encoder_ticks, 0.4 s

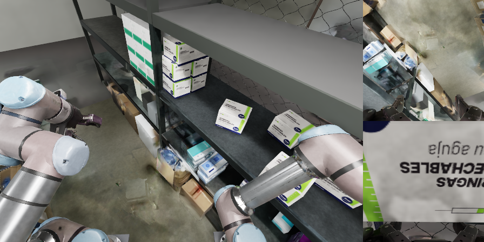R joints 11 -55 84 -143 -77 -25, 345 -1006 136, 30 -36 -88, 77 64 0, 88. L joints 72 -127 112 -103 -82 -16, 371 333 424, 49 -1 -87, -1 100 -2, 87. Camera -96 -9 931, 70 -5 -72, -3 -100 3
2176,1421,3003,418,1171,1768,88,2869,603,3323,880,1114,1864,87

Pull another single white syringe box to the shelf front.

2159,1373,3081,389,1172,1766,88,2869,603,3323,880,1114,1864,87
